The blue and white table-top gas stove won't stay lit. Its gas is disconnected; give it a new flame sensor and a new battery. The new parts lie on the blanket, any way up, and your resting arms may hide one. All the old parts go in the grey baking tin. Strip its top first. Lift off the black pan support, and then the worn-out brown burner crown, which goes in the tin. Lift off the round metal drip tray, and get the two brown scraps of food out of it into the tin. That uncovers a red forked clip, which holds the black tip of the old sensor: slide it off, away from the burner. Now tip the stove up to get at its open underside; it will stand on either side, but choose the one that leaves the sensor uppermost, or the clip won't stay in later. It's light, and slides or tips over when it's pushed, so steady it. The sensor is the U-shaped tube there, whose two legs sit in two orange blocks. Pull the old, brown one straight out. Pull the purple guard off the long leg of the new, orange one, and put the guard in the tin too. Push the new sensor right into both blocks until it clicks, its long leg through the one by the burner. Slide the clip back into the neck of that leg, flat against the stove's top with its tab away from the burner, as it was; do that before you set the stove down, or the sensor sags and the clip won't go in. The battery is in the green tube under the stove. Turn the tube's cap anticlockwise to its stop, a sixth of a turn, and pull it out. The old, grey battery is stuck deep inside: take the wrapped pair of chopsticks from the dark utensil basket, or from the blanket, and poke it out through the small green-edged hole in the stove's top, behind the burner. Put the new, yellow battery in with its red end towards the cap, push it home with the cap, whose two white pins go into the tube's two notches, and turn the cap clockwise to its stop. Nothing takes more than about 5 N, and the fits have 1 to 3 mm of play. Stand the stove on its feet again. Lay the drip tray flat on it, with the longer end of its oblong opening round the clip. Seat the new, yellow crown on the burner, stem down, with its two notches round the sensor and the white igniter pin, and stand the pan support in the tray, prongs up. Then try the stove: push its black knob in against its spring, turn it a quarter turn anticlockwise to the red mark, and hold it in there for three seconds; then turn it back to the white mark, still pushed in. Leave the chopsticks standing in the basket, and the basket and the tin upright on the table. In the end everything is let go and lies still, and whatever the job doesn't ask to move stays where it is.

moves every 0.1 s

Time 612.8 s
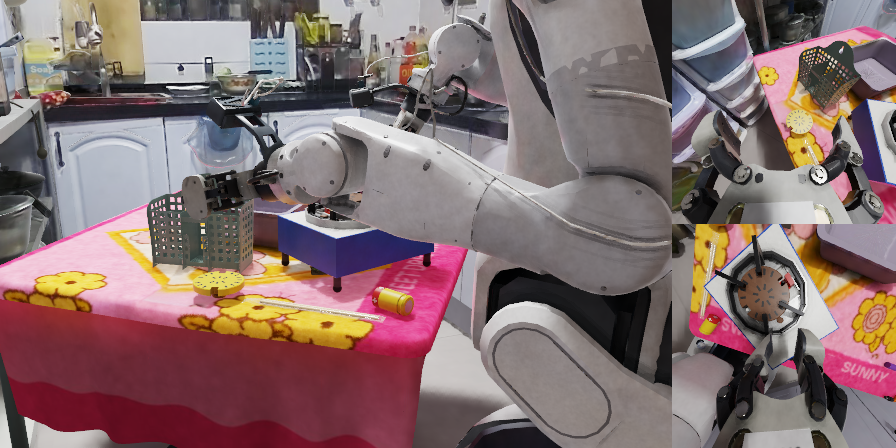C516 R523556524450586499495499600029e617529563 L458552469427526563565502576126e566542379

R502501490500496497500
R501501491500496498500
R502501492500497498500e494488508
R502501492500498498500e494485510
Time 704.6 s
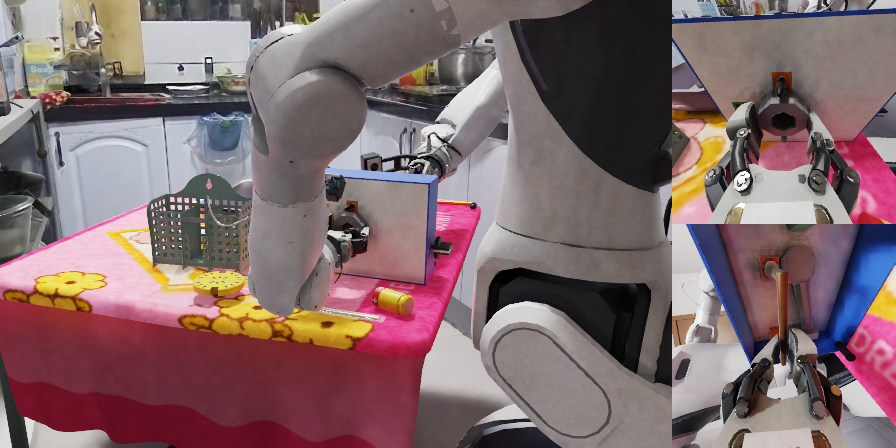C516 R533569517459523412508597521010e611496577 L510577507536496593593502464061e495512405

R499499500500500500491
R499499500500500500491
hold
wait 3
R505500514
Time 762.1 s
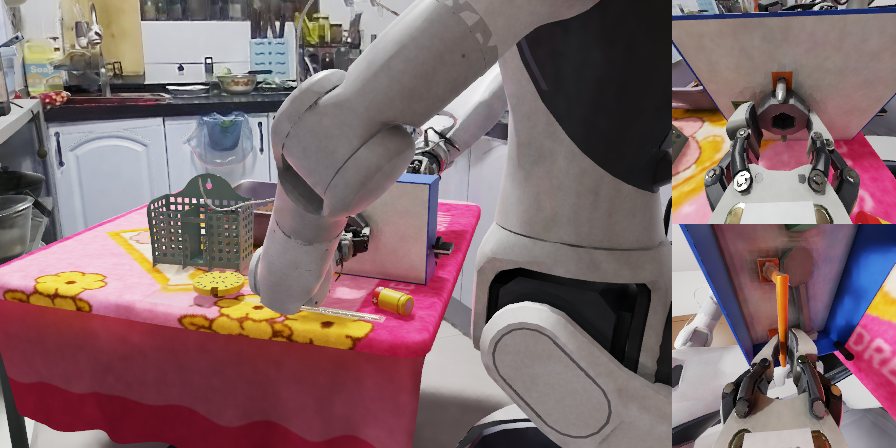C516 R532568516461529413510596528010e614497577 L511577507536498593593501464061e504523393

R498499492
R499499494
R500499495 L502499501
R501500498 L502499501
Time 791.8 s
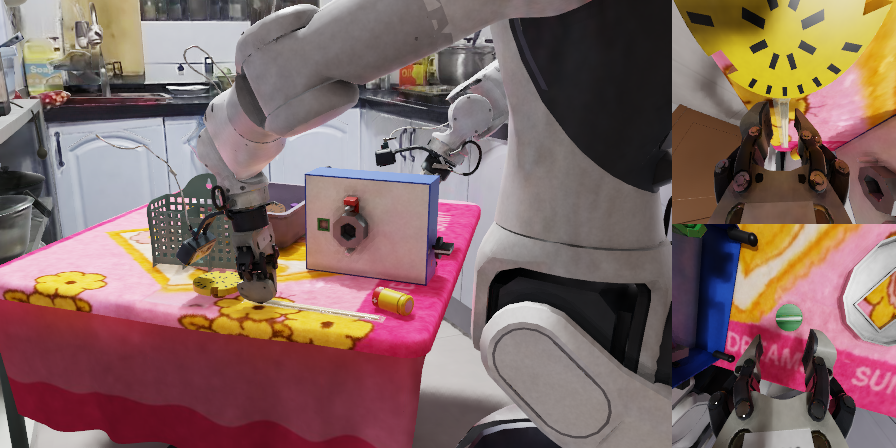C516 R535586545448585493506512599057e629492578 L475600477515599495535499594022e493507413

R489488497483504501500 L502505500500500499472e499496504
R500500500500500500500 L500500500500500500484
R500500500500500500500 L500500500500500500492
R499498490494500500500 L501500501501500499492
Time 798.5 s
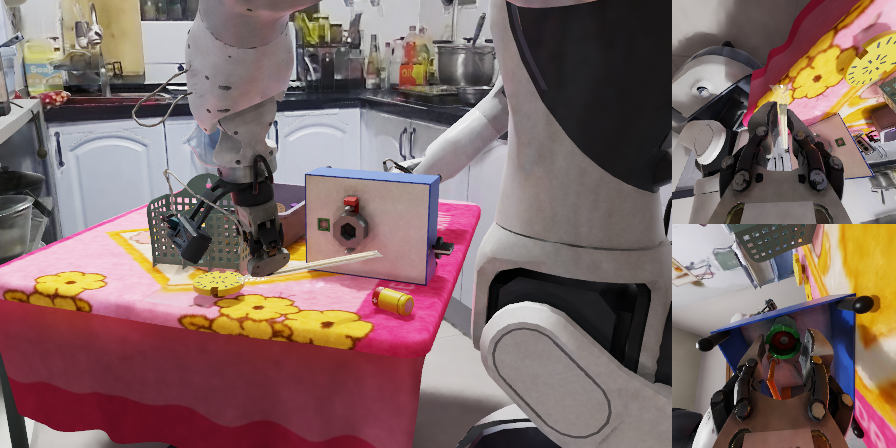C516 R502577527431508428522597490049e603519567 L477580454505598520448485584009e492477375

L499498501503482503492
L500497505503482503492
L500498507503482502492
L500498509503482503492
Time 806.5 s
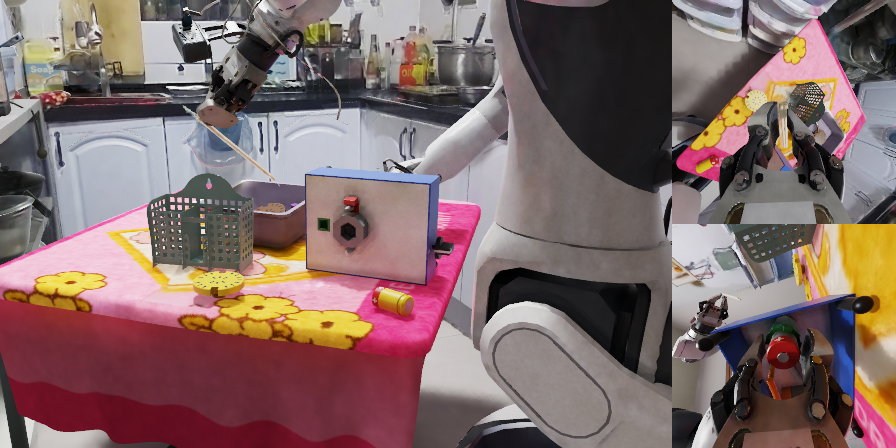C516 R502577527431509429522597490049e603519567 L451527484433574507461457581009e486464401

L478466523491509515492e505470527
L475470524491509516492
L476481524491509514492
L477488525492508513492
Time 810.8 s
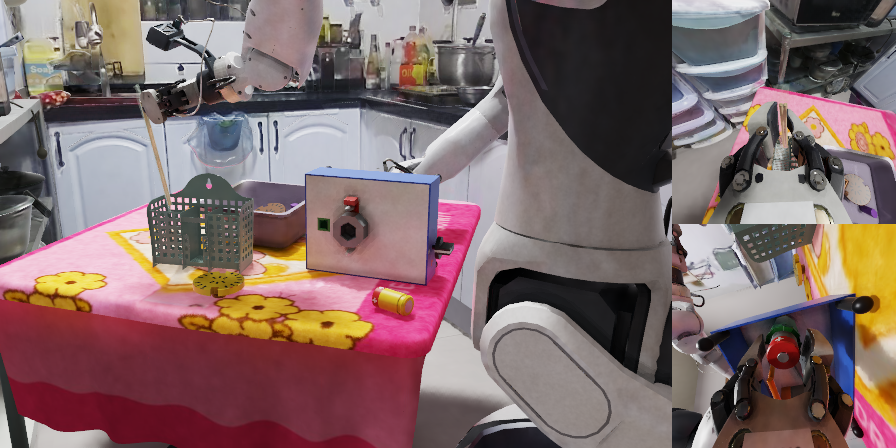C516 R502577528431509429522597490049e603519567 L418527520406527519515484597009e499463446

L504531504501500500492
L505528503
L504526502
L503524504
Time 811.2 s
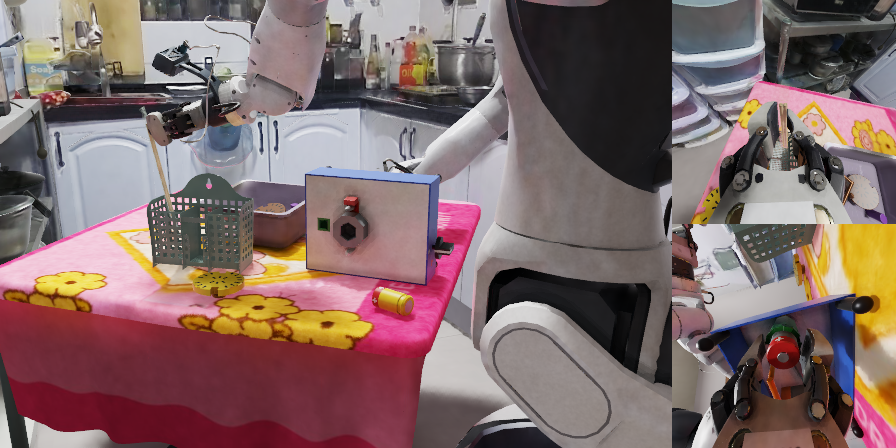C516 R502577528431509429522597490049e603519567 L420538522406527520516483597009e500471449

L505528504
L502515501
L501512500500501500492
L501512501
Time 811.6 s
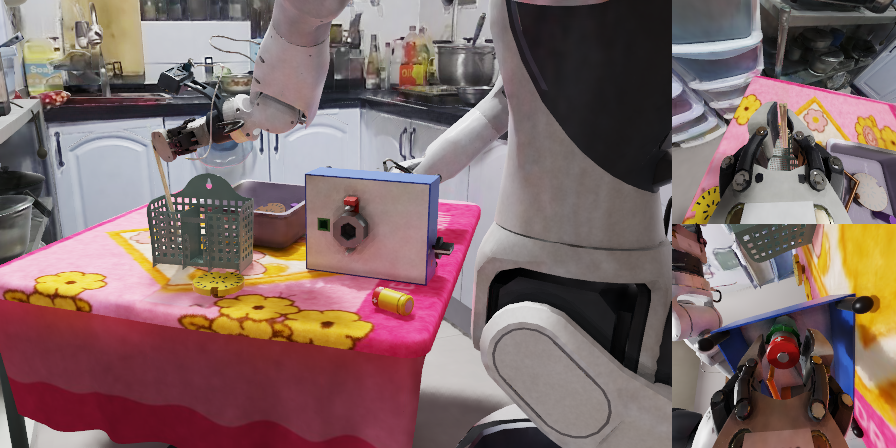C516 R502577528431509429522597490049e603519567 L420544523406527521516483597009e501477451

L503515501
L503512502
L501510501
L501509500
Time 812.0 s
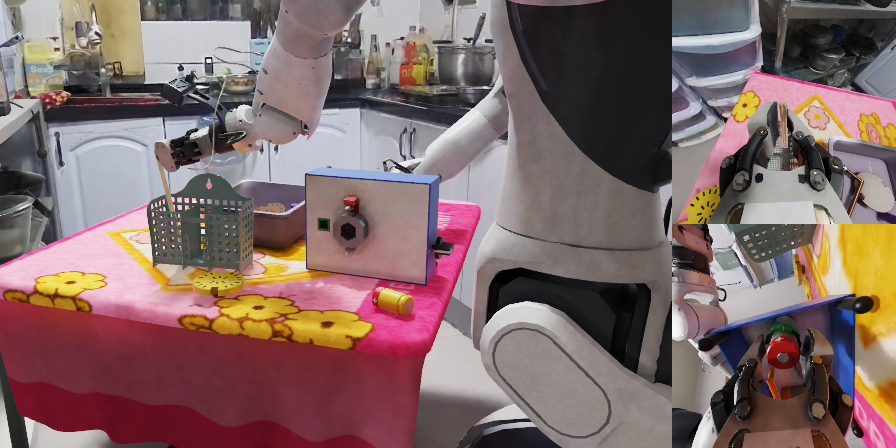C516 R502577528431509429522597490049e603519567 L421548524406527521517483597009e502480452

L501509500
L502508501
L502507501
L501505500
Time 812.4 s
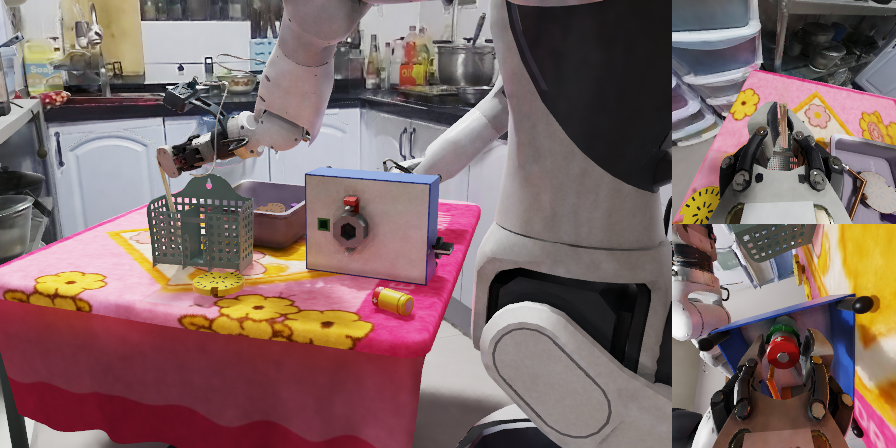C516 R502577528431509429522597490049e603519567 L422551524406527521517483597009e503483453

L500503499
hold
hold
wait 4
L500500500500500499522
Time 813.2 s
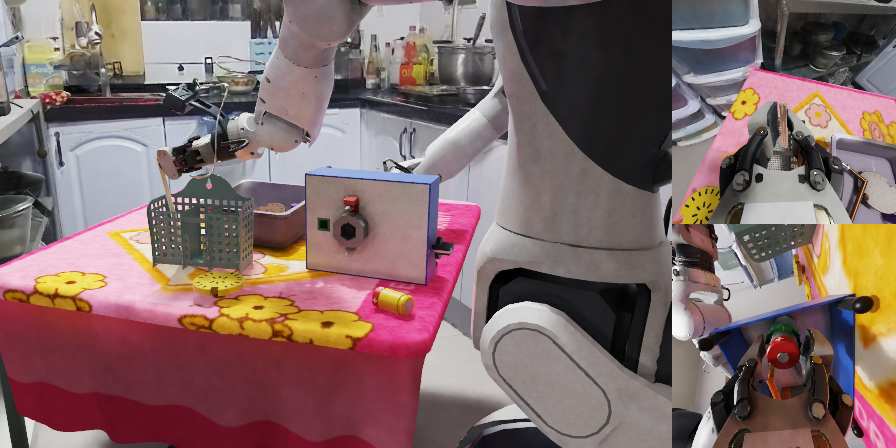C516 R502577528431509429522597490049e603519567 L422552524406528521517483597011e503483453

L500500500500500499522
L499498500500500500517
hold
hold
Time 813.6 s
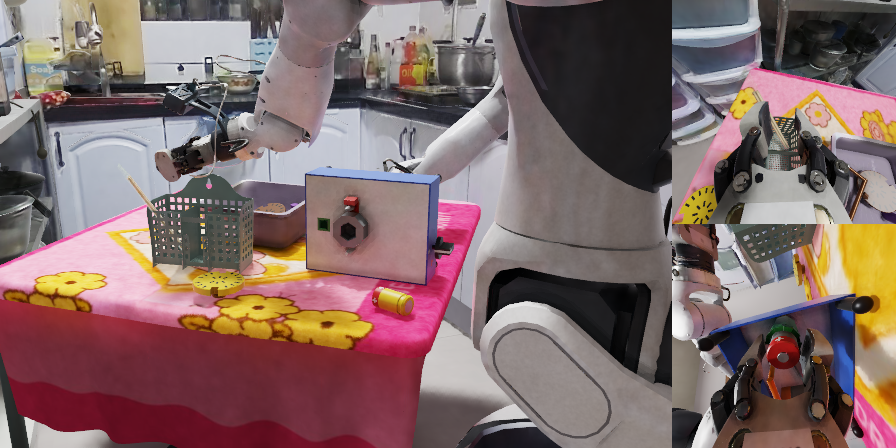C516 R502577528431509429522597490049e603519567 L422552524406528521517483597029e503483453

hold
hold
L514495496
L528492493
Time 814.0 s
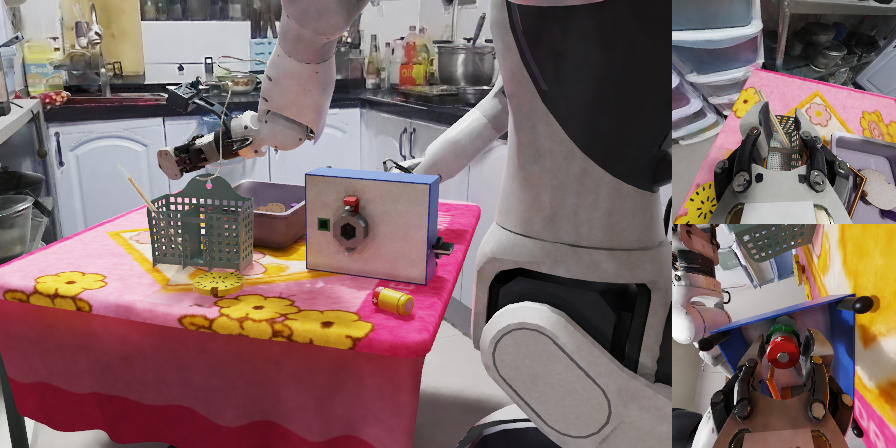C516 R502577528431509429522597490049e603519567 L425550523406527520516483597029e502480451

L530492496
L530494493500505500500
L532495488501508501500
L528498488500507500500e487489481
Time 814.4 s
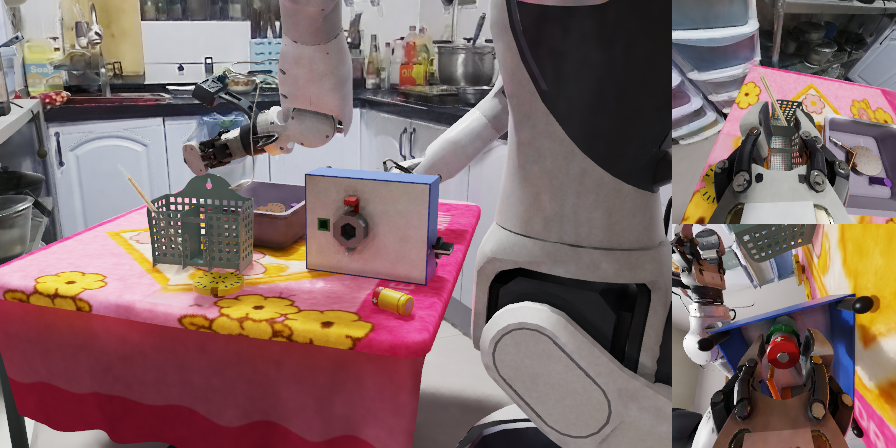C516 R502577528431509429522597490049e603519567 L437548519407526527523483596029e498473446

L527500487499510501509e486491478
L529502483500514501509
L527504482500512500506
L526503481500512501507
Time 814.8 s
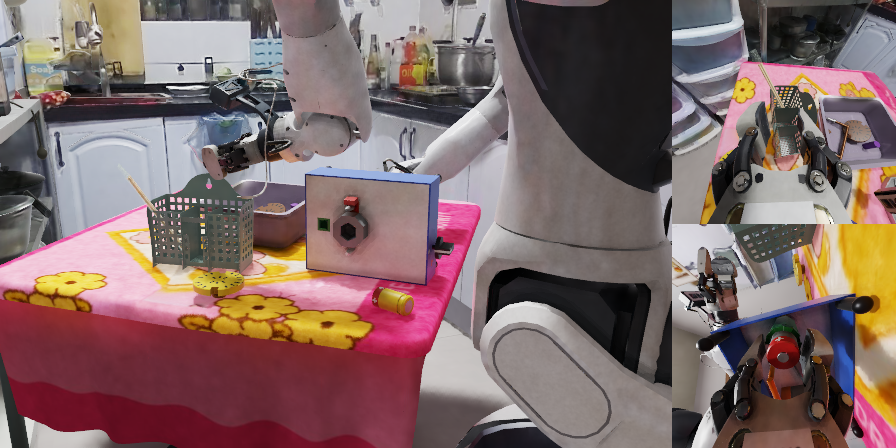C516 R502577528431509429522597490049e603519567 L448548514413524543540483590039e493469438

L529501481500515502506
L525503481499512502500
L525503482500512502506e492500480
L529503482501515503506e491503477
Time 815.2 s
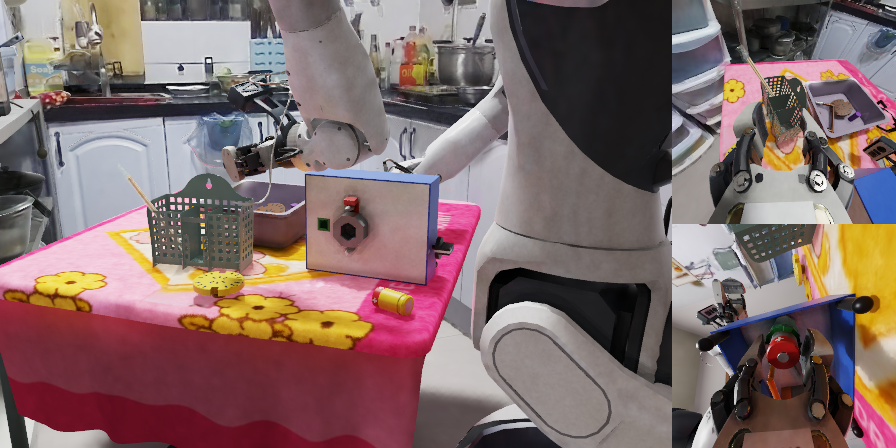C516 R502577528431509429522597490049e603519567 L460547508423520561559484579046e490466431

L522507482500510501500
L524507484501511501506
L530504485503515503506
L519506486500510502500e494508481
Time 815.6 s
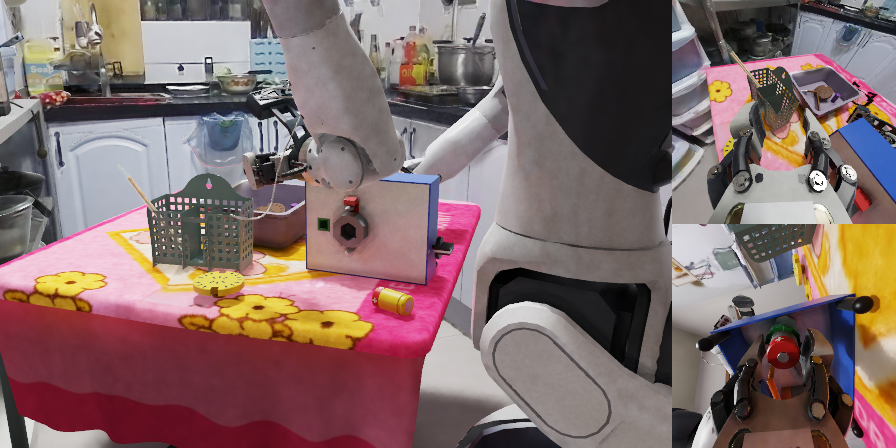C516 R502577528431509429522597490049e603519567 L471549502436515575574485566053e488467427

L519507488501510502506e493513477
L526505488504514503506
L531510486504517504509
L530511487504517505506e496519482
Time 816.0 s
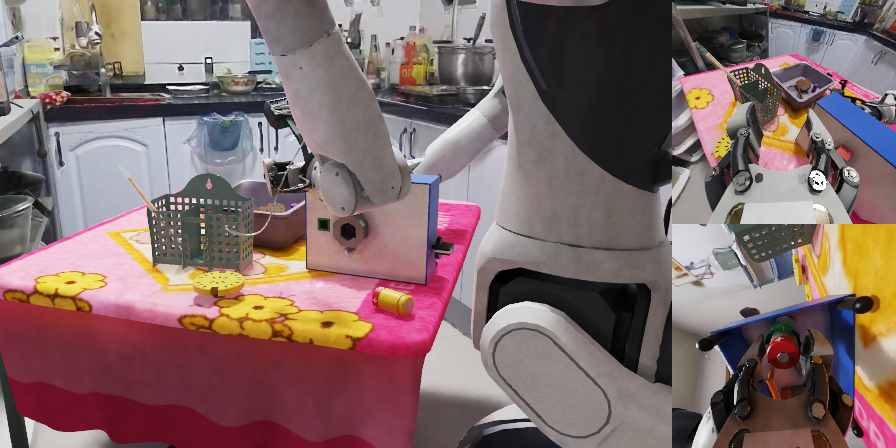C516 R502577528431509429522597490049e603519567 L483550499455506589588486546061e487472421

L527514490503517504509e496521479
L520515491503516503506
L519516495503517504506
L519519497502518505500e500519492
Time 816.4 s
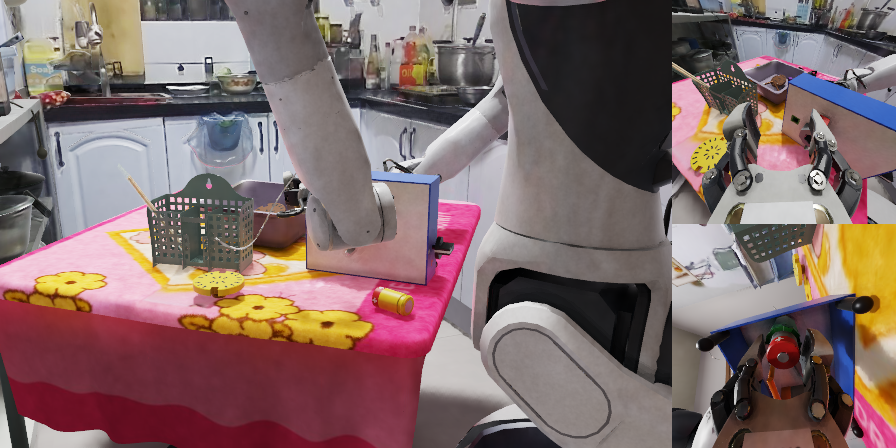C516 R502577528431509429522597490049e603519567 L494555497480500598598490519070e486479418

L518522500501519504500e500521488
L510523500501516503500
L510524504501517504500
L512526505500519504500e504523502
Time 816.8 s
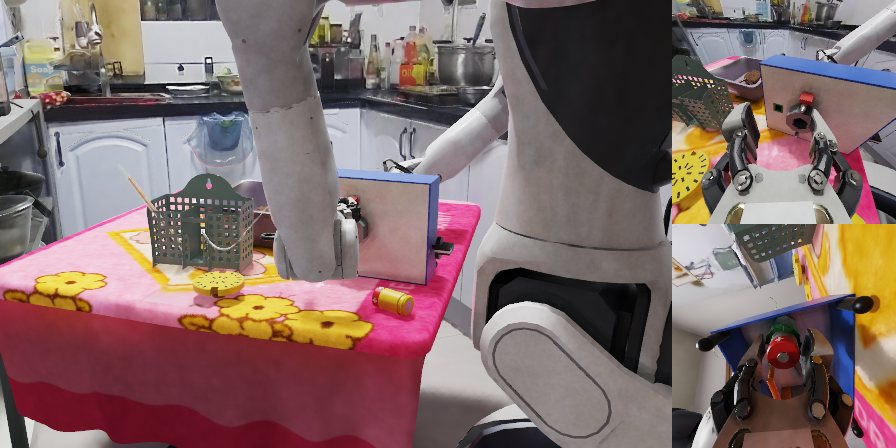C516 R502577528431509429522597490049e603519567 L501564497509498600599494491070e487487418

L510525505500518504500e504524496
L503520504501512503500
L505516505500510503500
L505509503500506502500
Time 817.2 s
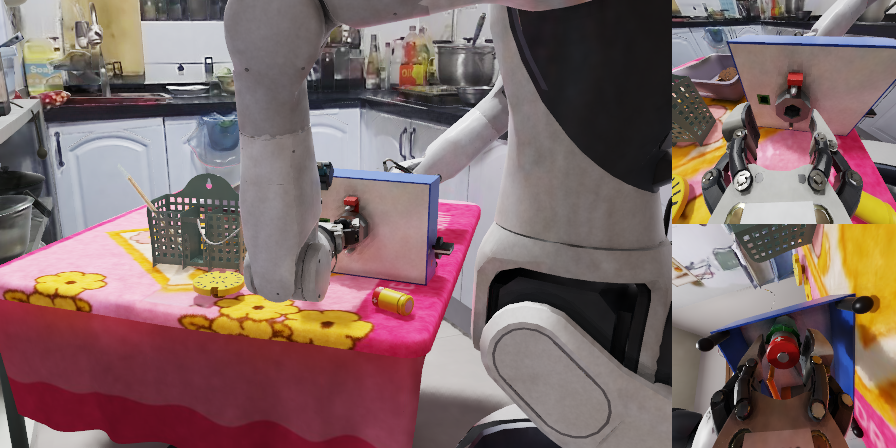C516 R502577528431509429522597490049e603519567 L504572499527499596596499473070e489494419

L503507502500505501506e502511492
L505508501500507500506e502514490
L499507503501504501500
L501507503501504501500
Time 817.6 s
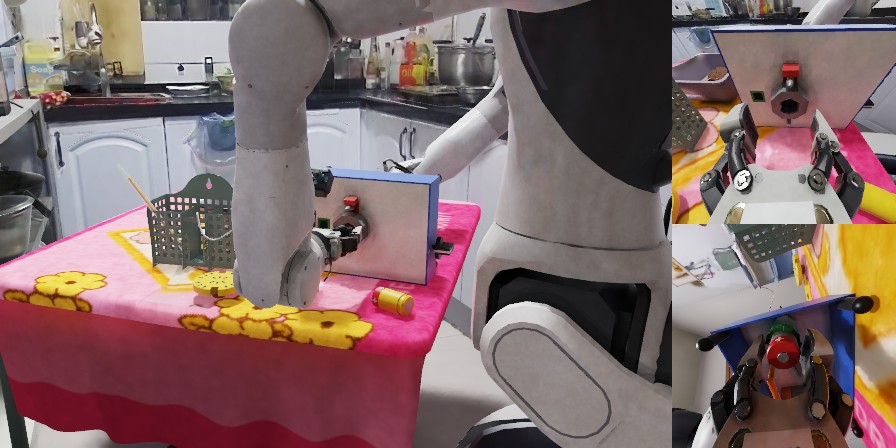C516 R502577528431509429522597490049e603519567 L505575499535499594594500465076e489498417

L504506502501505501500
L504507502500505501500e503511497
L504507502500505501500e504512495
L499503502
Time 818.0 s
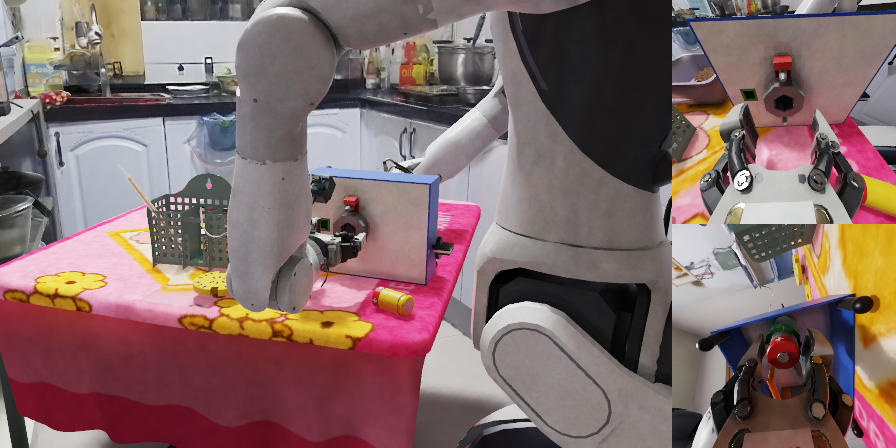C516 R502577528431509429522597490049e603519567 L507577500541500591591502459076e491501417

hold
hold
hold
hold
R500500500500500499514 L506500508501498499500
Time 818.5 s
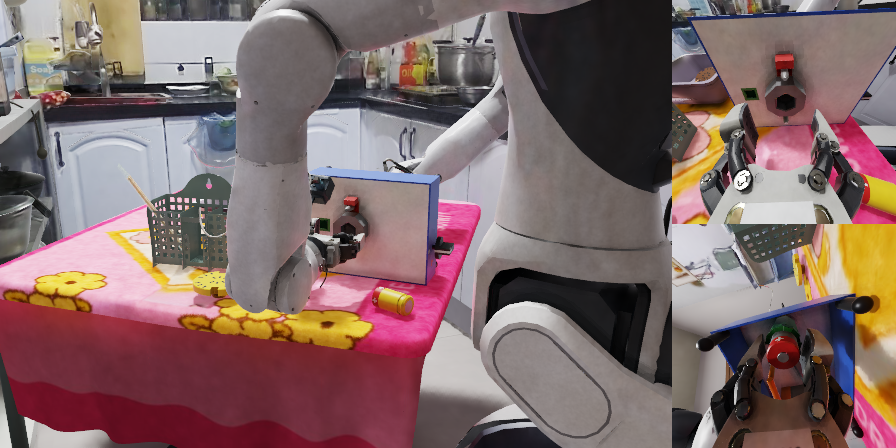C516 R502577528431509428522597490050e603519567 L507577500540499591591502460076e491502417

R500500500500500499509 L511500515501496499500
R499500500500500500507 L513500518
R497496499 L510499517e503506500
R497496498 L506499513e502506497
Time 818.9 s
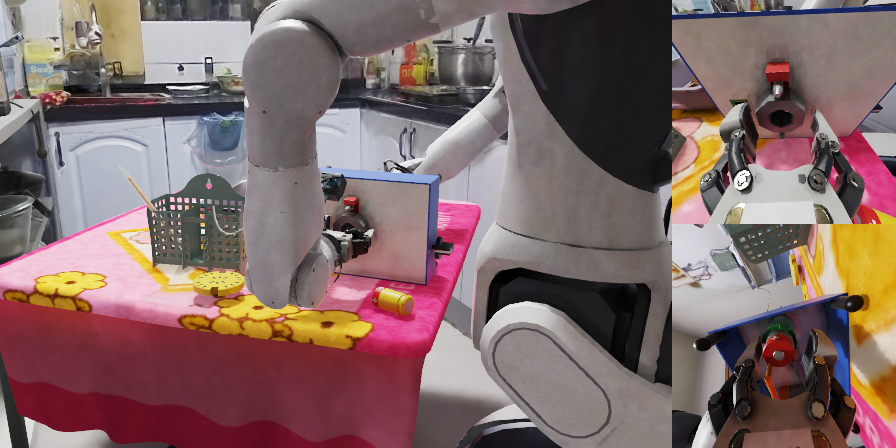C516 R503578528431510429523597491058e603519568 L511577507539499592592501461076e492504418

R499496502 L500499506501499499460
R501496506 L499500501500499500460
R501496508 L500501499500499500460
R499495505 L500501499500500500460
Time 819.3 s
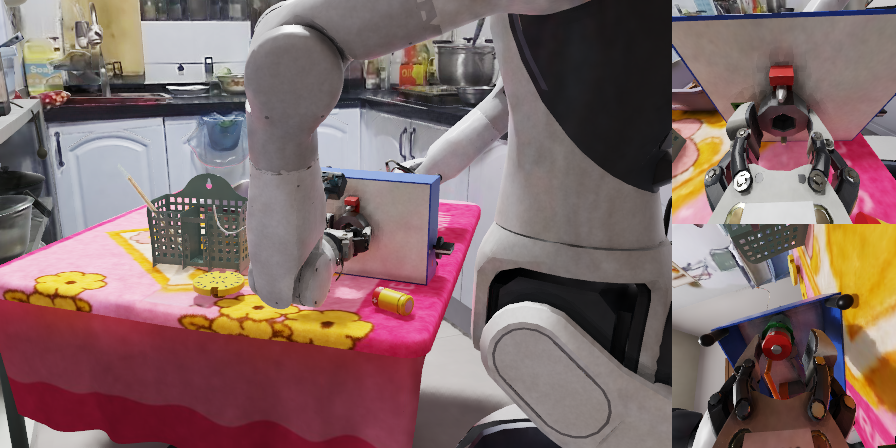C516 R504579530431511428524597492058e604519568 L511577508538498593593501462061e492504418

R498494504 L500500500500500500460
R498494504 L500500500500500500460
R498494506
R498494506
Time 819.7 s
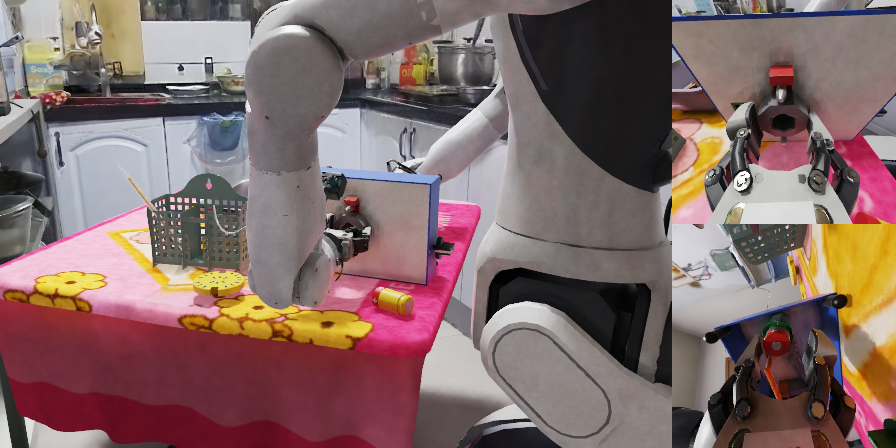C516 R505579532431511428524597492058e604519568 L511577508538498593593501462061e492505417

R498493505
R497493502499501502460
R496493500499500502460 Le500502495
R496494499499500501460 Le500502495
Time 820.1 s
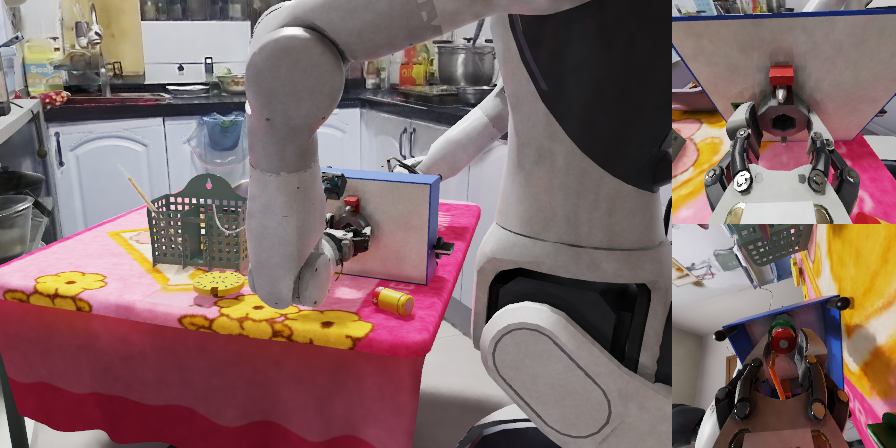C516 R505578534431509428522597491034e604518568 L511577508538498593593501462061e492505417

R498499498499500500466
R498499498499500500466
R498499498500500500466
R498499498
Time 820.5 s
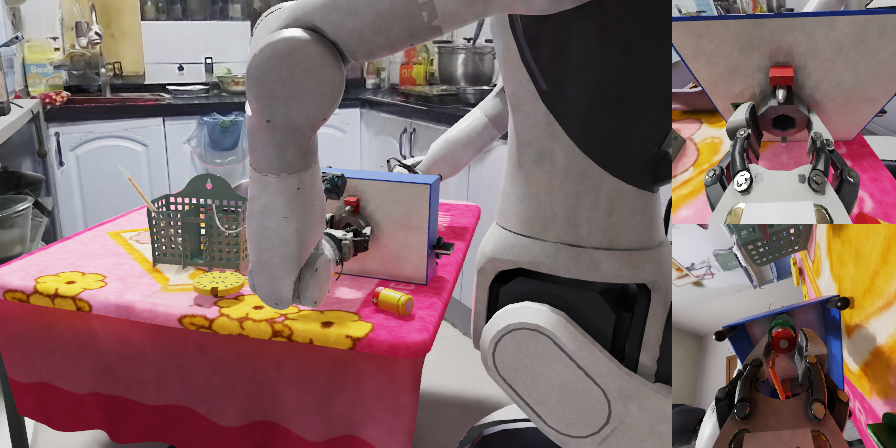C516 R505578534431509428523597491034e604518568 L511577508538498593593501462061e492505416

R498499498
R499499498
R499499498
R498499498
R498499498
R499499498
R499499498
R498499498
R498499498
R499499498
R499499498
R498499498
R501499506
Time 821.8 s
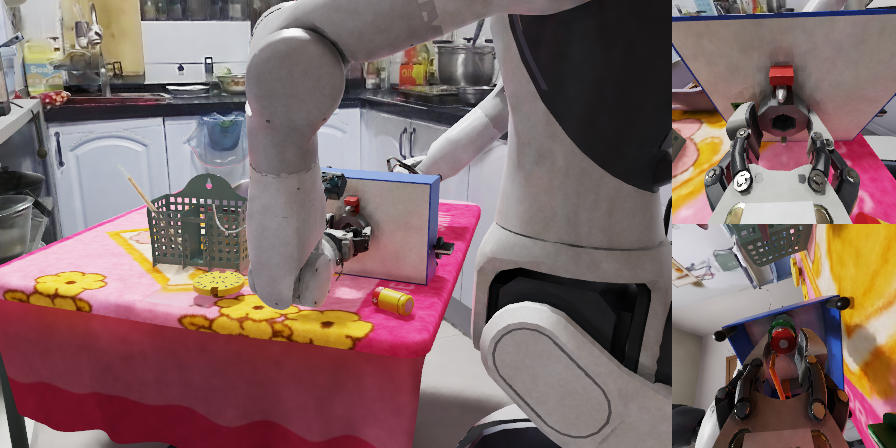C516 R505578534431510428523597491034e605518568 L511577508538498593593501462061e492505416

R504499513
R506499519
R506498520
R505497519
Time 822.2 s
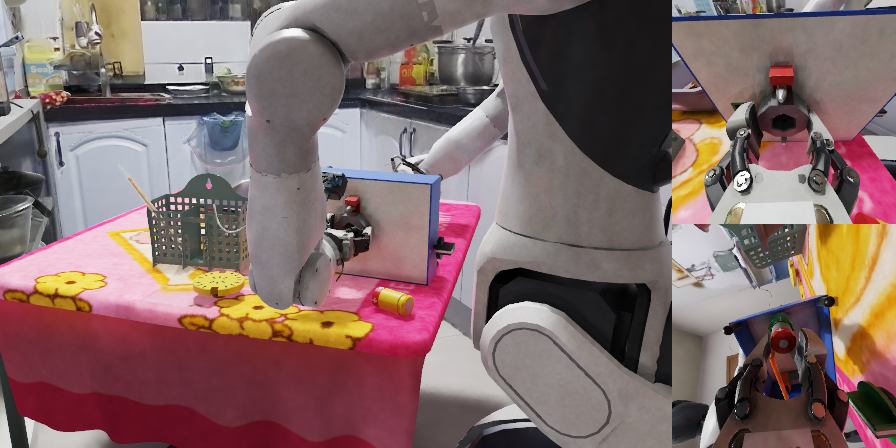C516 R508579541431511428524597492034e606518569 L511577508538498593593501462061e492505416

R504496518
R504494523501502500490
R504491528503502500490
R498485521510503497490
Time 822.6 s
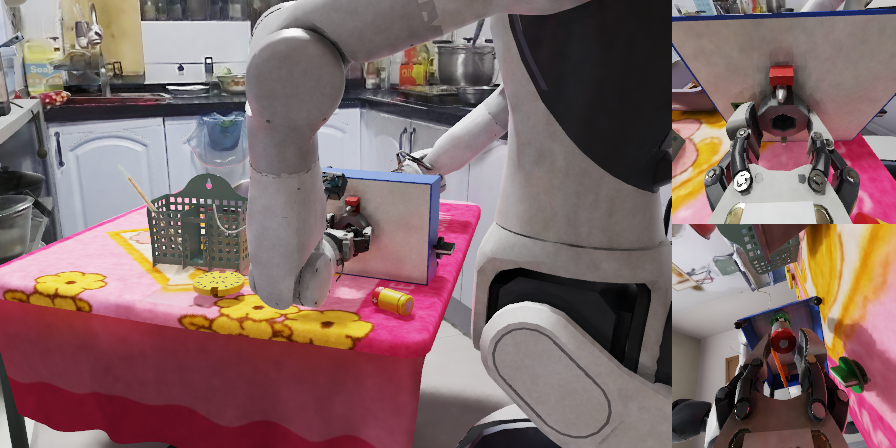C516 R512579550430517431527596496034e608515570 L511577508538498593593501462061e492505416

R492483510515504494490
R491475501515503495490 L499500500500500500516
R491475500516503494490 L499500500500500500516
R491475500516504494490 L500500500500500500513
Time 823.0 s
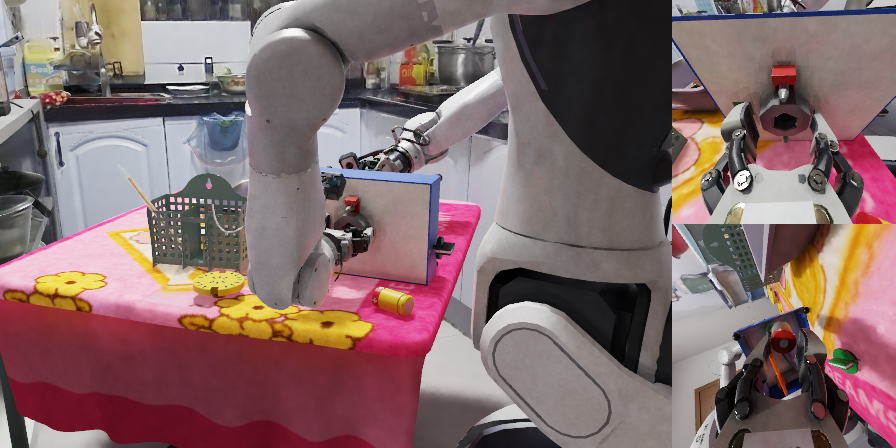C516 R510575554430543443541590518034e616503576 L511577508537498593593501463074e492505416

R490474500515503495490 Le500502495
R491477499514502495490 L497500486e498500485
R491478499513503495490 L491500472
R492481497509502497490 L490500472499499499500
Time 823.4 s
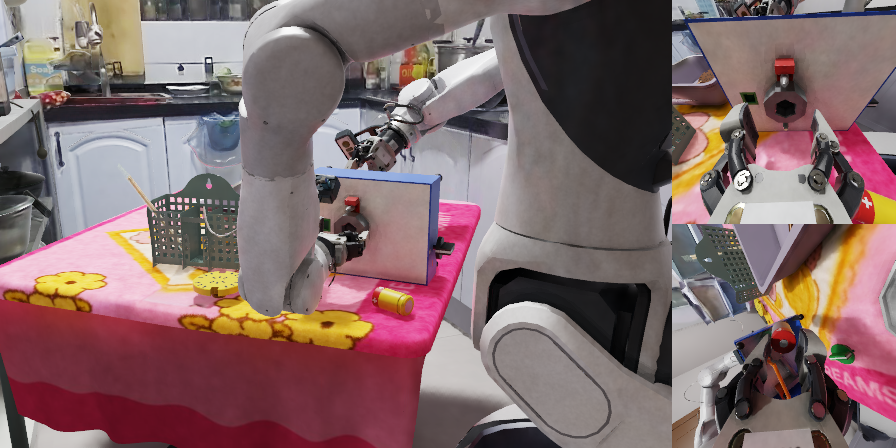C516 R508569556433561458551579533034e620494578 L508577501537498593593501463075e491504410

R492481498511502496490 L497502478494497498500
R492481501515503494490 L502502481490495498500
R490476499516502494490 L507502484486493497500
R490477498516502494490 L511501489484492495500e494477474
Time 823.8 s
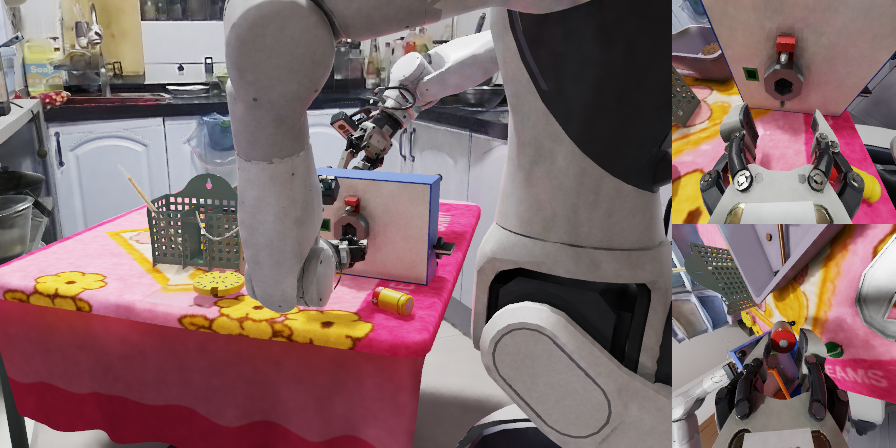C516 R507565559439576478563563546034e618489579 L507580493528514595596492473075e488497402

R486478500516502494490 L513500491484491495495e496479475
R484478503516501494490e474478497 L511498492485491496495
R477478510515498495490e468476495 L513498493486492496495
R473481517515497495490 L512499493486492496500
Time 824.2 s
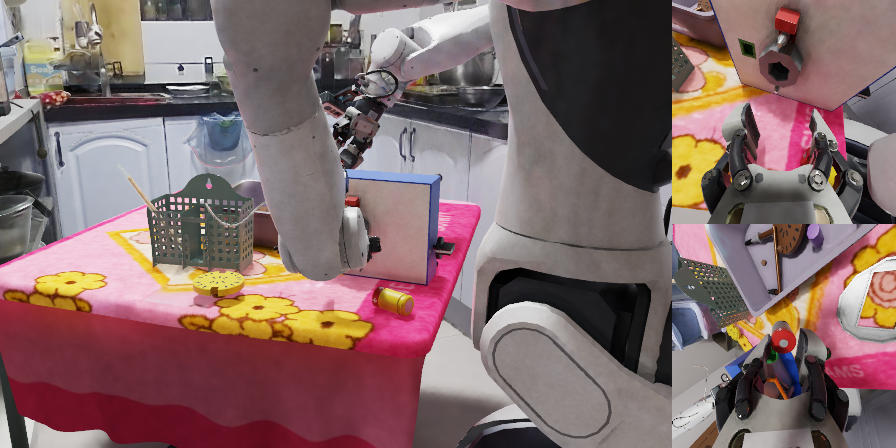C516 R501559564448586498569543558034e608481577 L510582489515535592598483491070e487489394

R478486514510498497490 L510499495491496497500
R478489512508497498490 L509498496493496497500
R475491518510496497490 L507502494490494497500
R471489519511495497490e466481484 L510500495490495497500
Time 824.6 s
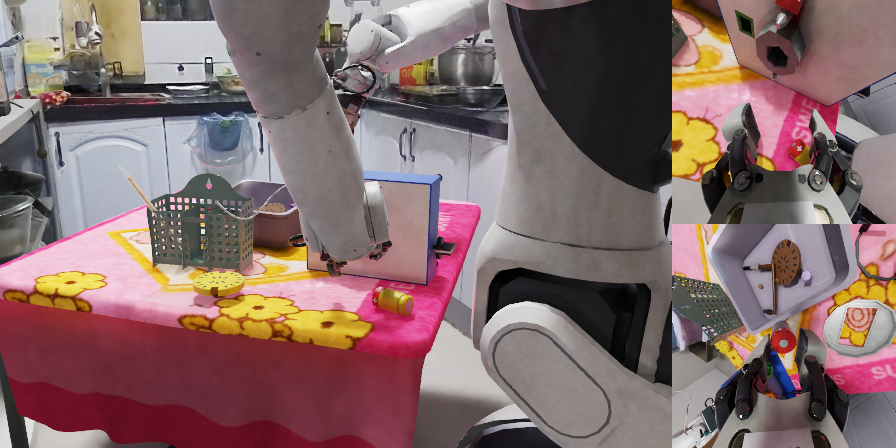C516 R492556572453588509569530566034e596476573 L513583487509548587598478502070e487485392

R469496517512492497490e462484480 L510500494488494497495
R468503516513489496490 L511501492485492496495
R480503507508493497490 L509497497491496498500
R483512499506492497490 L510497498492496498500e501498496
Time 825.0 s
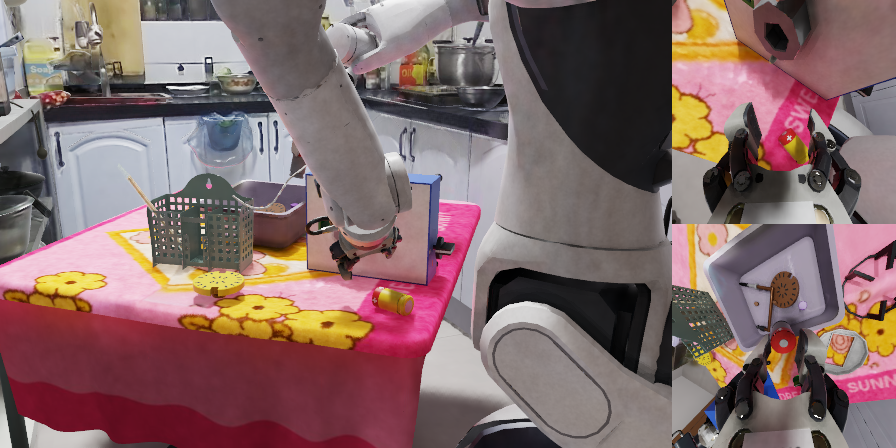C516 R482558578456588518561515578034e583474566 L515585483503563578596476516066e487482391

R479522495508487496490 L509502493487493497500e500499498
R485517493505490497490 L510499497492496497500
R487518493504491498490 L509498498492496498495
R483524493506487497490 L509501495487493497495
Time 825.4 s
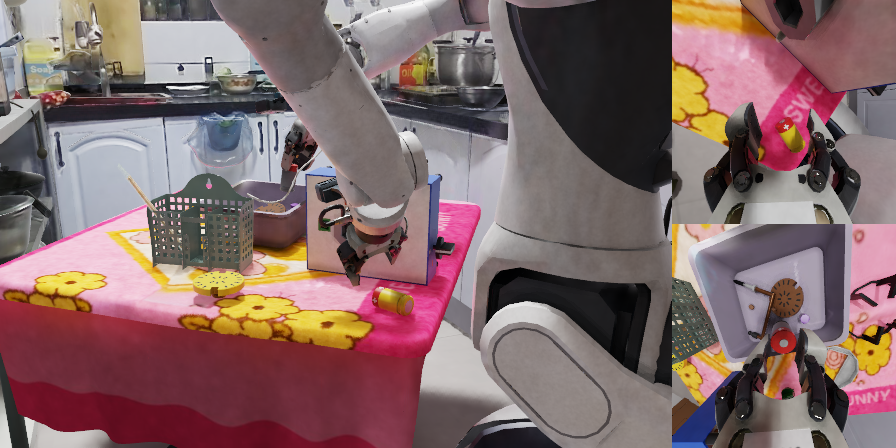C516 R476567578457588520549504587034e575478561 L517587480497576565592476531063e487482392

R487522489504490497490 L511498499492496497500
R492523493502495499490 L509498499492496498500
R494527495501496500490 L509501494488494497500
R496526492 L510498499492496497500
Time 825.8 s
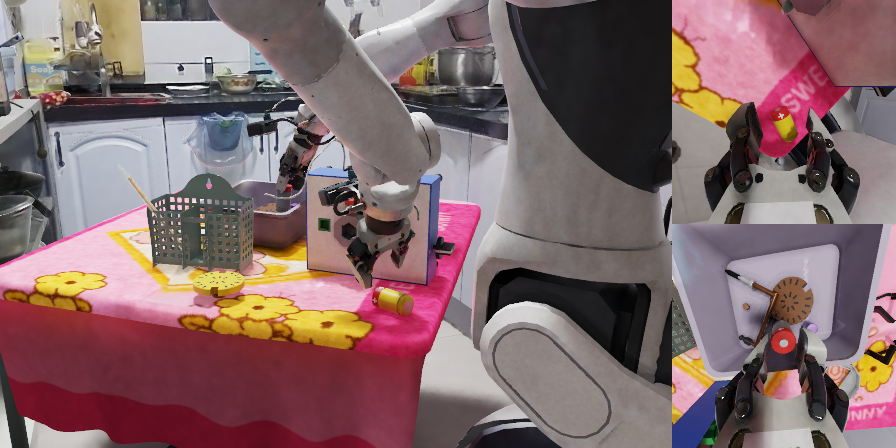C516 R474578577458589520542499591034e570484556 L519588477495585553588478543061e486482395

R497512493499499499515 L509499497490495498495
R496501494499499500515 L511502493485493497495
R496497494499499501513 L514501494485493496495
R497498494 L512501495485492496500
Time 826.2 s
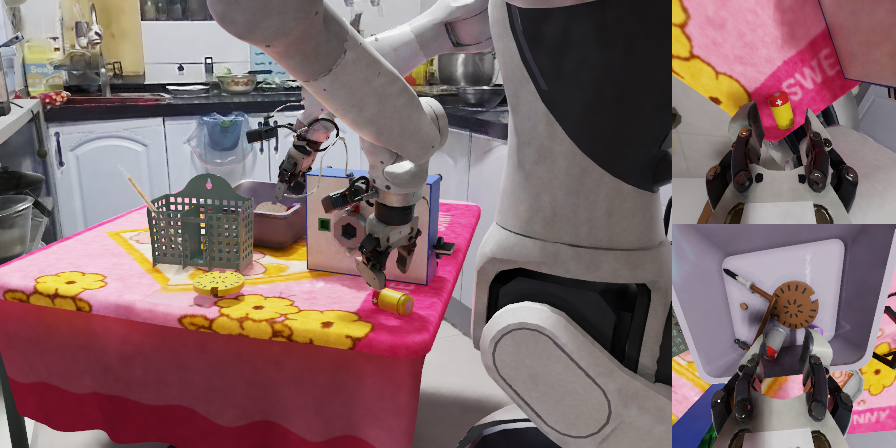C516 R474580577459589520541498591047e569487555 L523589472494595531581486557056e485483401

R497498494 L510502495486492496500
R497498494 L509501498489494497500
R497498494 L507501498491495498500
R497498494 L505501500496498499500e499492518
